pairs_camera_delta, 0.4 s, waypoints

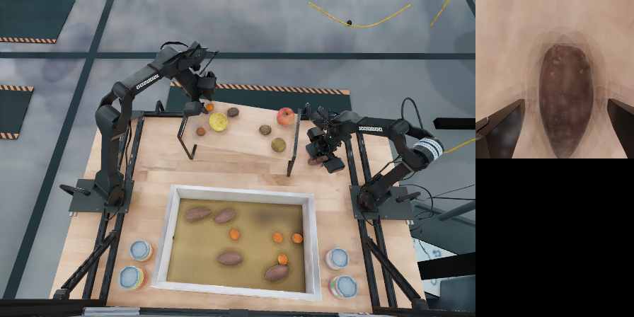R 320 -2 1104, -8 47 88, -35 -84 42, 61. L -112 -197 1044, 42 47 77, 18 -88 44, 57. Camera 1013, 0 -45 -89

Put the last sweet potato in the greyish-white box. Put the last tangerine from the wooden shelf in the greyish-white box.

R: position x=-1 y=+4 z=+8 rotation rx=+0.1 ry=+0.1 rz=-0.1 grip=+1 | L: position x=+5 y=+5 z=+6 rotation rx=+0.0 ry=-0.1 rz=-0.3 grip=+1
